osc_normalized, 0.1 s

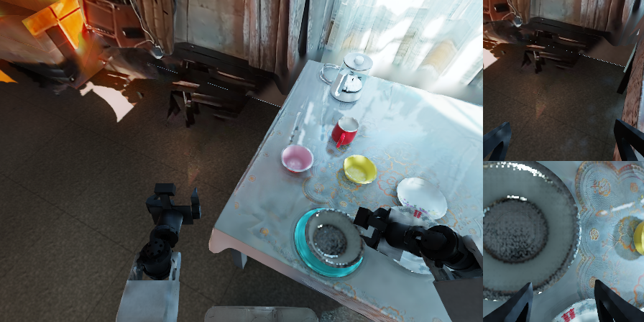R 353 -261 127, 45 22 -87, 84 -43 33, 52. L 446 253 144, 93 1 -37, 1 -100 0, 89. Base. Head 0 57. Camera 154 58 763, 54 3 -84, 1 -100 -2

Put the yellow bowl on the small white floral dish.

[0.087, -0.052, -0.003, 0.049, 0.062, -0.035, -0.17, 0.000, 0.000, 0.000, 0.000, 0.000, 0.000, -0.99, 0.000, 0.000, 0.000, 0.000, 0.000]
